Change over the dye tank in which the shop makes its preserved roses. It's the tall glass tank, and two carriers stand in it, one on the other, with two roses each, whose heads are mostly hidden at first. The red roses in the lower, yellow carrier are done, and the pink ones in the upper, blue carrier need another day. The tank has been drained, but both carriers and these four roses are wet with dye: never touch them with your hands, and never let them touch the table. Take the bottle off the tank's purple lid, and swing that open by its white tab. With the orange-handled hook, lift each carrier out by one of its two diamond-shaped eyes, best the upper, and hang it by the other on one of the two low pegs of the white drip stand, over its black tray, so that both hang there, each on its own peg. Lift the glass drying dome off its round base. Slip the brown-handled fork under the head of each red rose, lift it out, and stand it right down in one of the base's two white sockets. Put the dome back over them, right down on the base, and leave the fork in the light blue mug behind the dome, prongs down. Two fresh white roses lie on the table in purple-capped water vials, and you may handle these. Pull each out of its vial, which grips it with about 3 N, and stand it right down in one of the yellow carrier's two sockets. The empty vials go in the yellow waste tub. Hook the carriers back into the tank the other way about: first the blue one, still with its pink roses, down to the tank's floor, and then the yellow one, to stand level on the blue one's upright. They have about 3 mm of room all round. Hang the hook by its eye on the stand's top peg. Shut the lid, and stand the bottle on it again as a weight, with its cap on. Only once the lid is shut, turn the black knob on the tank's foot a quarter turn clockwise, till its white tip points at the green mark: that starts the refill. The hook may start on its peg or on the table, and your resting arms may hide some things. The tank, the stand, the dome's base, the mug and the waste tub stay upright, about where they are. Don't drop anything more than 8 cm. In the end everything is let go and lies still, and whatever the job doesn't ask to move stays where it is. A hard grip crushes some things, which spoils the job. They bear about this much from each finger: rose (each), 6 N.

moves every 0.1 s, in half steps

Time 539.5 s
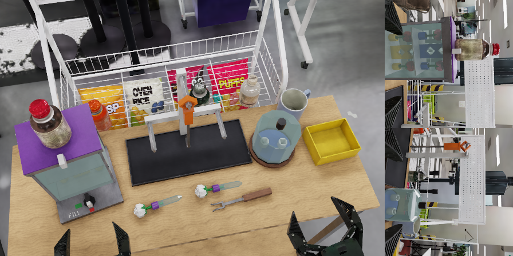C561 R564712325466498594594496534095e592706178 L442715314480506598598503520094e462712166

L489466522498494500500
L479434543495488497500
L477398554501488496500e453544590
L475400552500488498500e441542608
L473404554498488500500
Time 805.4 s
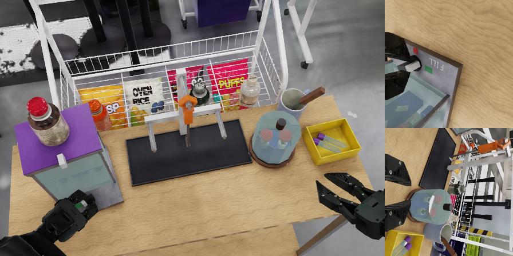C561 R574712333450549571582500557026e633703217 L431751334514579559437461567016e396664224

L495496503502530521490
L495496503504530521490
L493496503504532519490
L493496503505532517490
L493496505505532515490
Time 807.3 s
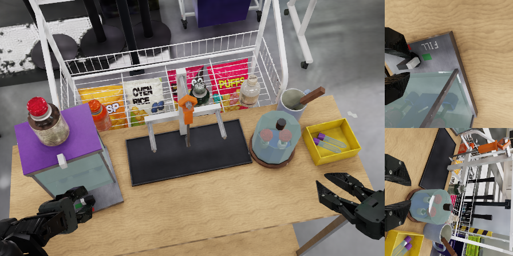C561 R574712333450549571582500557026e633703217 L430751334521580555479448583026e396662221

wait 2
L496480481
L493462464
L504446440
L518440422
L520454433500502498534
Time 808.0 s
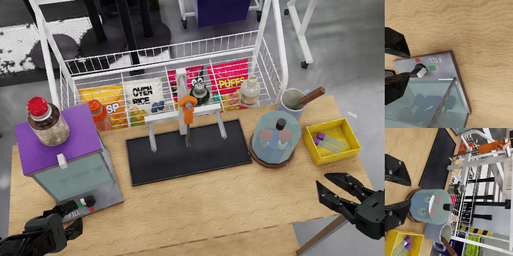C561 R574712333450549571582500557026e633703217 L428741321520581555478449583030e394656209

L521468457501502496534
L516476471500502498526
L511482478500502498510
L512484482
L509486486
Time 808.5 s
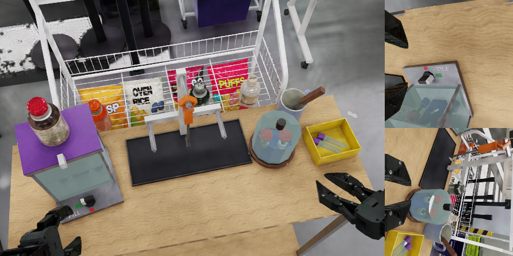C561 R574712333450549571582500557026e633703217 L429737313521581555478449583059e394653201

L511486488
L511488488
L511488488
L511488488
L509490494
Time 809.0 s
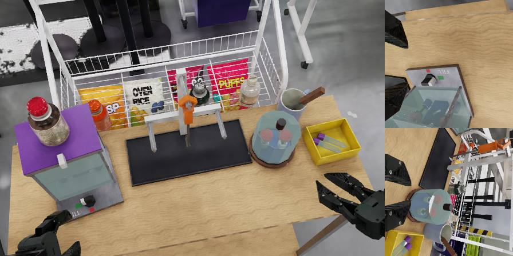C561 R574712333450549571582500557026e633703217 L430736310521581555478449583059e394652198

L511492498
L508494500
L506496499
L506496501
L508496502
L506496501
L504498499
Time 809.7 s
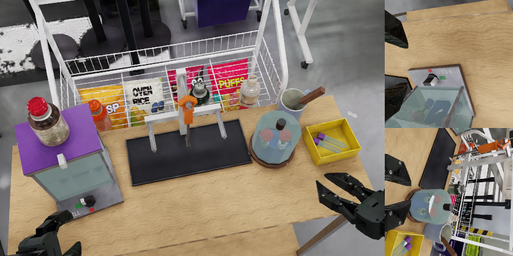C561 R574712333450549571582500557026e633703217 L431735310521581555478449583059e394652198

hold
hold
hold
hold
hold
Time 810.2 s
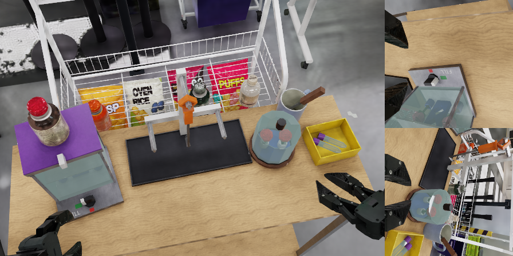C561 R574712333450549571582500557026e633703217 L431735310522581555478449583059e394652198

hold
hold
hold
hold
hold
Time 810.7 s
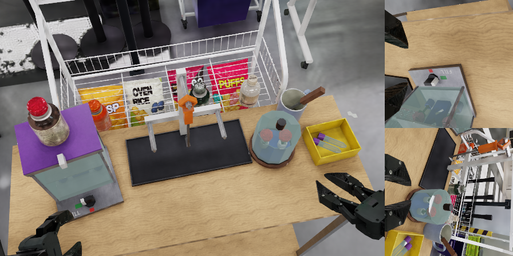C561 R574712333450549571582500557026e633703217 L431735310522581555478449583059e394652198

hold
hold
hold
hold
hold
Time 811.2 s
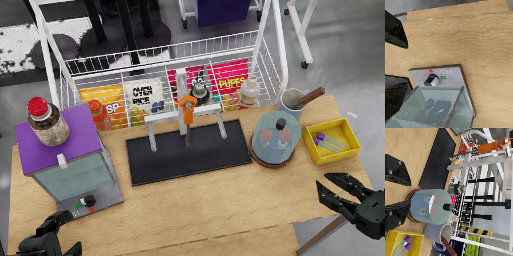C561 R574712333450549571582500557026e633703217 L431735310522581555478449583060e394652198

done
